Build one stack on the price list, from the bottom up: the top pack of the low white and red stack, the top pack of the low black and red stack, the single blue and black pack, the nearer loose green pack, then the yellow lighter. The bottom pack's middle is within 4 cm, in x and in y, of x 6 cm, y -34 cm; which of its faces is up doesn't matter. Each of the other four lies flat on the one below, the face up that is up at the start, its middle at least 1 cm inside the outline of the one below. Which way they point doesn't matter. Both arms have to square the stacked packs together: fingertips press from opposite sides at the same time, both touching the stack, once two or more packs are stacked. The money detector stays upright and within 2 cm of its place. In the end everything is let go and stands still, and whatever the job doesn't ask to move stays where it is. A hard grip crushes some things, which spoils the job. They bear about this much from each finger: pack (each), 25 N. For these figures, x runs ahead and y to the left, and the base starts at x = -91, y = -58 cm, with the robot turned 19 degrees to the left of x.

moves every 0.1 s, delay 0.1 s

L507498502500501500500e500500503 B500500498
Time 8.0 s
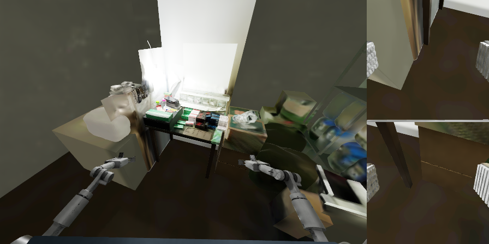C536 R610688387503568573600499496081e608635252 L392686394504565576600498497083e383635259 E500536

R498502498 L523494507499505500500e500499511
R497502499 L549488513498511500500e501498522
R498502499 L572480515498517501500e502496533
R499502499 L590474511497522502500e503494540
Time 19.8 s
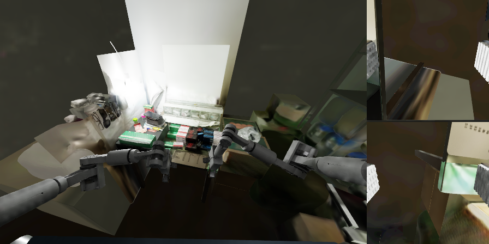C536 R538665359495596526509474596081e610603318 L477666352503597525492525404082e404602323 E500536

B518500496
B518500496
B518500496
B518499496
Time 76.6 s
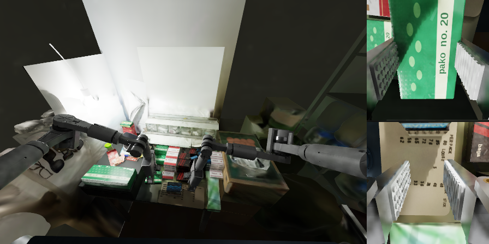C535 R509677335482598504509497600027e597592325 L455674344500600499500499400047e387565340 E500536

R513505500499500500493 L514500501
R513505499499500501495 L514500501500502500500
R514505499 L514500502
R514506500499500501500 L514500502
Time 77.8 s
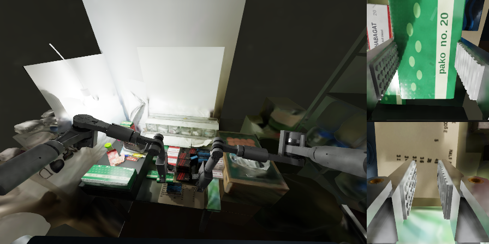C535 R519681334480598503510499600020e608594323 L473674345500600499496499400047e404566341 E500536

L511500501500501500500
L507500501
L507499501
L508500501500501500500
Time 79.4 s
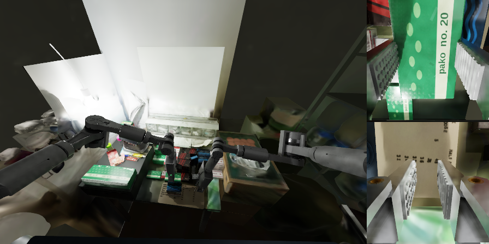C535 R519681334480598503510499600020e608594323 L483674346500600499493499400047e415567340 E500536

L504499500
L504500501
L504500501
L504500500500501500500
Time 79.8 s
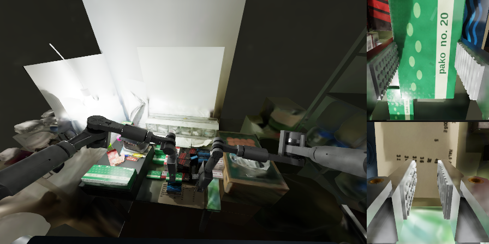C535 R519681334480598503510499600020e608594323 L485674346500600499493499400047e417567339 E500536

L502500500
hold
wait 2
L499500495
L499501490
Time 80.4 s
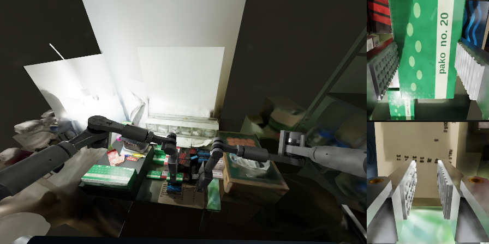C535 R519681334480598503510499600020e608594323 L486674345500600499491499400047e417567339 E500536

L499501489
L499501490
L499501495
L499502496
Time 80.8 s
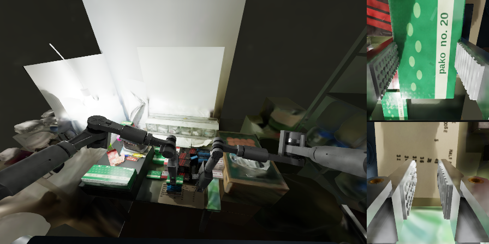C535 R519681334480598503510499600020e608594323 L486673341500600499491499400047e417567339 E500536

L499503494500499500500
L499503493
L499503494
L499502495
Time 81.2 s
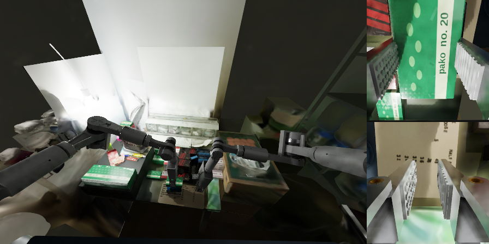C535 R519681334480598503510499600020e608594323 L485674339500600499492499400047e416568339 E500536

L499502495
L499502495
L499502496
L500502497
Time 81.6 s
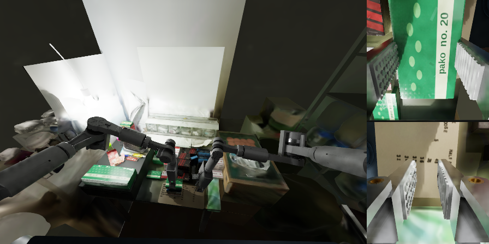C535 R519681334480598503510499600020e608594323 L485675337500600499492499400047e416568339 E500536

L500503498
L500504498
L499504499
L499504499
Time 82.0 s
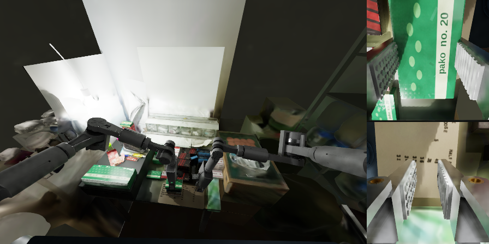C535 R519681334480598503510499600020e608594323 L485676337500600499492499400047e416569339 E500536

L500504498
L500504498
L500504499
L500504500
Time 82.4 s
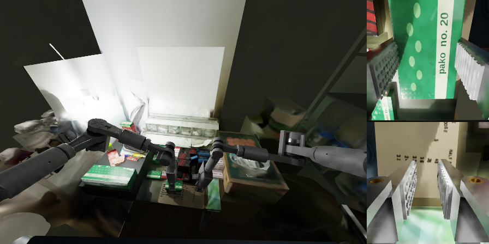C535 R519681334480598503510499600020e608594323 L485678336500600499492499400047e416570338 E500536

L500503500
L500501500500499500522
L500500500500499500522
L499501500500500500517
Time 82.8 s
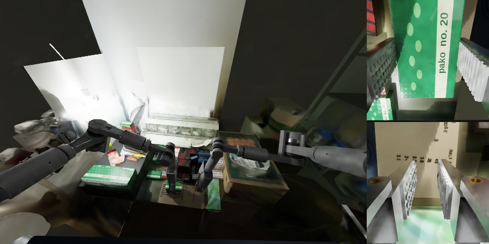C535 R519681334480598503510499600020e608594323 L485679336500600499493499400065e416570338 E500536

L500501500500500500505
L500500499
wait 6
R498502501 L500494500
R495504501 L500488500
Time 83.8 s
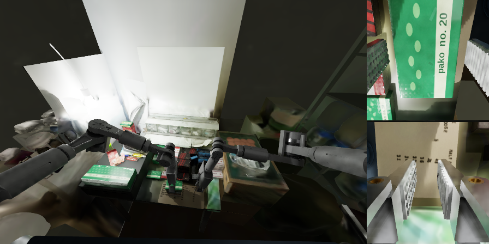C535 R518681334480598503510499600020e607594323 L484679335500600499493499400068e416570338 E500536

R496503500 L500492501
R496503499 L498492501
R495504500 L496488500
R494505500 L496487501
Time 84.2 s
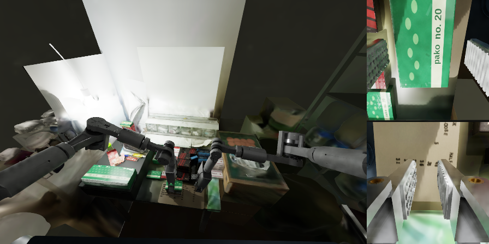C535 R517682335480598503510499600020e606594323 L483674336500600499493499400068e414568339 E500536

R494504501 L496488501
R495503500 L492493501500500499460
R496503500 L488498501500500497460
R496504500 L485500501500500497462
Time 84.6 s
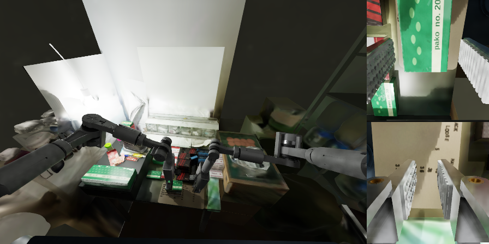C535 R515684335480598503510499600020e603595323 L480670336502600499492499400039e409565341 E500536

R495504500 L485500501500500497482
R495503500 L486500501
R496502500499499501500 L486500500500499498500
R496503500 L487501500500499497500
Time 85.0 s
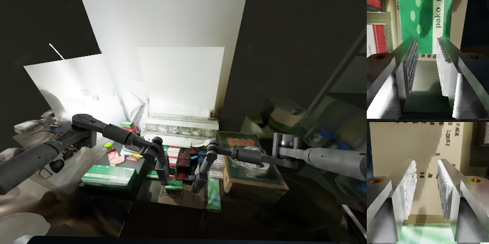C535 R513685335479598502509500600020e602596322 L475670337506600499493500400018e400566341 E500536

R496503501 L486503501500500497500
R495503500 L486504501500500497500
R495503500 L486503500500500497500
R495503500 L486503501500500497500
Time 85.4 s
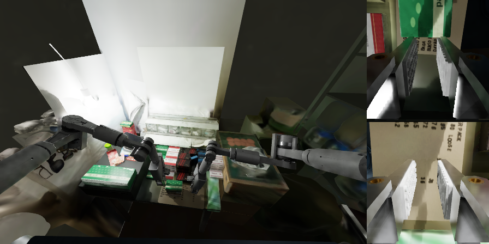C535 R511687335479598501509500600020e600597322 L469671337511599499493500400018e391567340 E500536

R495502500 L488503501499500497500
R495502500 L492508500499500497500
R495502501 L497512500500500497500
R495502500 L498514499500500497500
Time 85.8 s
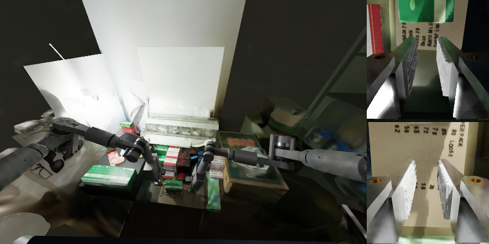C535 R509688335479598501509501600020e598597321 L467674337516599499493500400018e384569338 E500536

R494502500 L498514499500500497500
R494502500 L497515499500500498500
R496502500 L497513499500500498500
R496501500 L499512499
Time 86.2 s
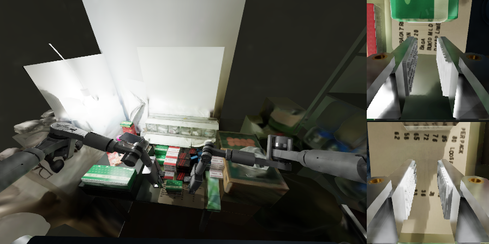C535 R507689335479598501509501600020e596598321 L466680337520598499493500400018e381573336 E500536

R495501501 L501513500
R495501501 L502512500
R496501500 L502510499
R496500500 L501509499
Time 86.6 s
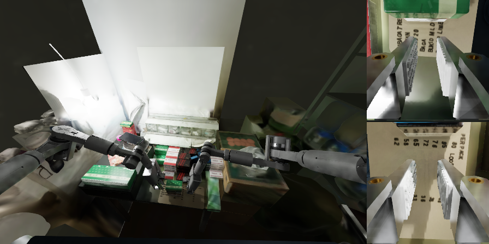C535 R505689335479598501509501600020e594598321 L466684338520598499493500400018e381576335 E500536

R496500500 L501509499
R497500501 L501508499
R497501500 L501507499
R498501500 L501505499
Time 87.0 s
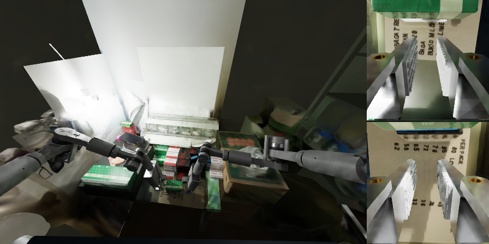C535 R504689335479598501509501600020e592598321 L467688338520598499493500400018e382578335 E500536

R496500500 L503502500
R495500501 L504501500
R495500500 L505500499
R496500500 L505500499
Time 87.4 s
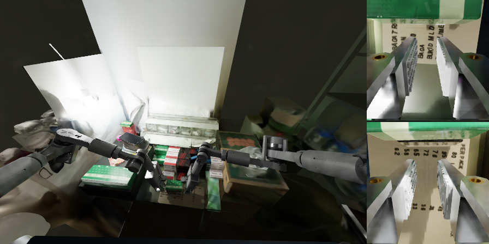C535 R502690335479598501509501600020e591598321 L468689337520598499493500400018e384579335 E500536

R496500501 L503500500
R496500501 L503500500
R496499500 L504500500
R496499500 L504500500
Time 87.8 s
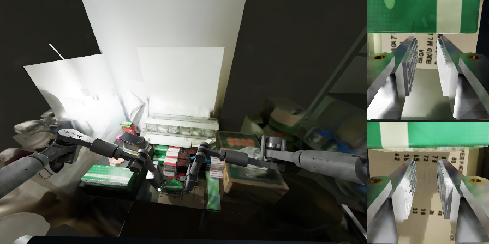C535 R501689336479598501509501600020e589598321 L470689337520598499493500400018e385579335 E500536

R495500500 L504500500
R495500500 L504500500
R497500501 L503500500
R497500501 L503500500
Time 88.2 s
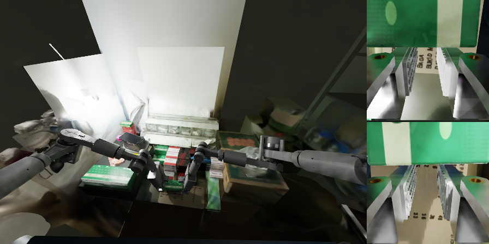C535 R499690336479598501509501600020e587598321 L471689337520598499493500400018e387579335 E500536

R496500500 L504500500
R496500500 L504500499
R497500500 L502500499
hold
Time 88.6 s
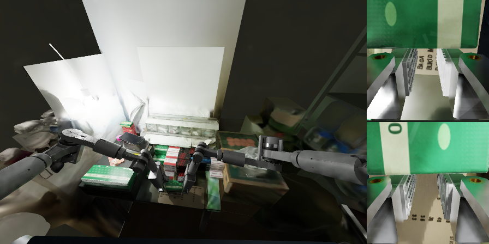C535 R499690336480598501508500600020e586598320 L471689337519598499493500400018e388579335 E500536

hold
hold
R505499500 L496499501500500500518
R512499500 L491498501500500500518
R515500500 L489498501500500500513
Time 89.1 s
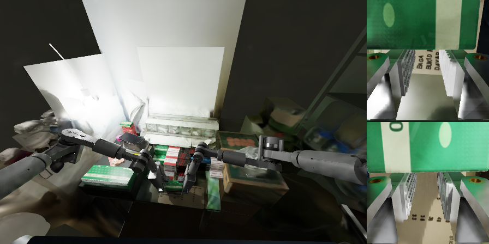C535 R499689336479598502508500600020e588598321 L471688337520598499493500400033e386579335 E500536

R511501499 L490499501
R511501499 L492496502
R514501499 L492493502500500502500
R515501499 L492491503
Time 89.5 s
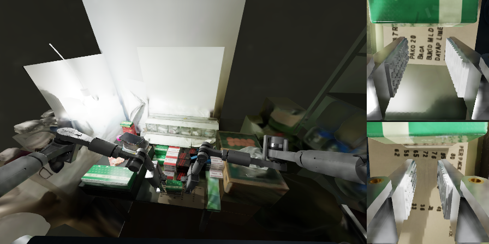C535 R504689336478598502508500600020e593598321 L467687337519598498493500400035e383577335 E500536

R515501499 L493491503500501502500
R515501499 L492492503
R515501499 L493491503501501502500
R514501499 L492492503
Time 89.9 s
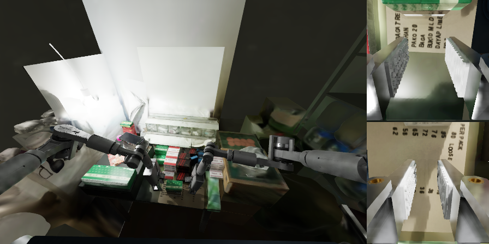C535 R510689335479598502508500600020e599598321 L464683338516599498491500400035e383574336 E500536

R514499499 L495491503500501502500
R514497499 L495490503500501503500
R514496500 L497489504501501502500
R515497500 L497489503501501502500
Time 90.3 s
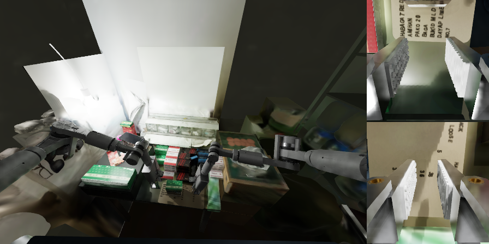C535 R516688335478598502508500600020e605597321 L462679339513599499490500400035e383570338 E500536

R515497499 L496489503501501503500
R514497499 L496489503
R513497499 L497489503500501502500
R510498499 L497492503
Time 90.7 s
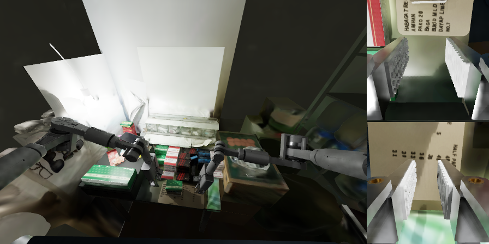C535 R521686334478598502508500600020e611596321 L460674340509600499489500401035e384567339 E500536

R509495500 L498492503501501502500
R510491499 L497490503501501503500
R511490500 L497489503500501502500
R511491500 L497489503500501502500
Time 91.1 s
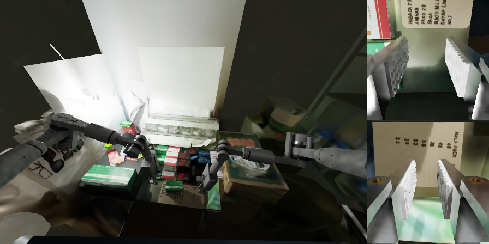C535 R525683333479598501508500600020e615594322 L459670341506600499488500401035e385563340 E500536

R510491500 L497489503501501503500
R510491499 L497489504501501503500
R510490500 L497489503500501502500
R507493500 L498492503
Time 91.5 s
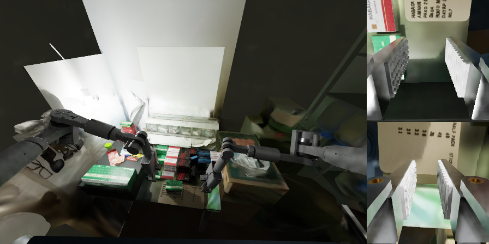C535 R530679333479598501508500600020e619592322 L458665342502600500486500401035e386560341 E500536

R503498500 L499497502
hold
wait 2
L494501505500501502500e502497501
L482502520501503506500e503491502
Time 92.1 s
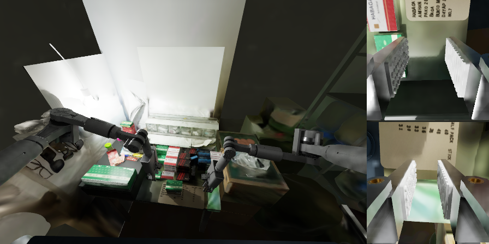C535 R530678333479598502508500600020e620591322 L457664343502600500485500401035e387558342 E500536

L467502538502504509500e504484503
L456498550502505511500e505478504
L449492557502505513500e506475504
L449485560503504512500e507475503
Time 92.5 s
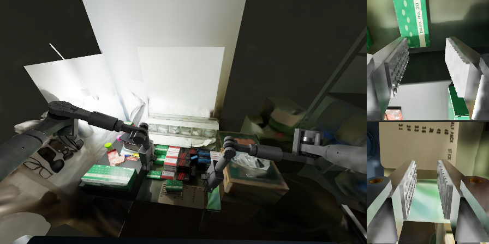C535 R530678333479598502508500600020e620591322 L440664363485599503477499403035e388550343 E500536

L454481553503503509500e505476502
L463482541502502507500e504481501
L477487526501501504500e503489501
L492494511e501496500
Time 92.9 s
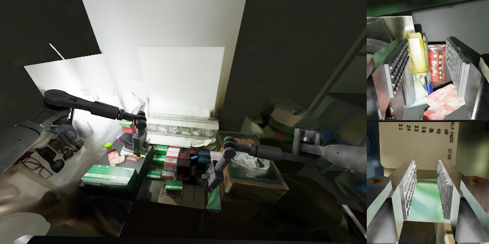C535 R530678333479598502508500600020e620591322 L424657382475597507473500404035e390543344 E500536

L498499502
hold
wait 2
L499506502500498501500
L498512504500497501500
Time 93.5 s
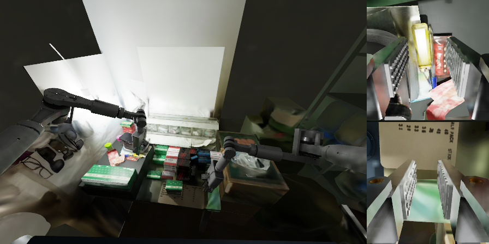C535 R530678333479598502508500600020e620591322 L424657383475596507474500403035e391543344 E500536

L499511504500498500500
L498512503500497500500
L497513503500497500500
L497514502500497500500
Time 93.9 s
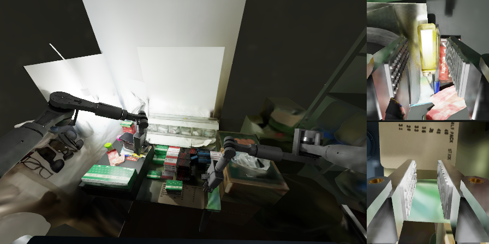C535 R530678333479598502508500600020e620591322 L423662385475597506479501402035e392545344 E500536

L500500500500500500500 B500500500
L500500500500500500500
L499502505
L499502501
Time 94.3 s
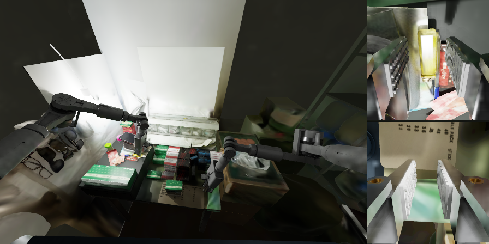C535 R530678333479598502508500600020e620591322 L423663386475597506480501402035e393547344 E500536

hold
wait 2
L501499499501500504500
L502498498501499508500
L504499497501499508500
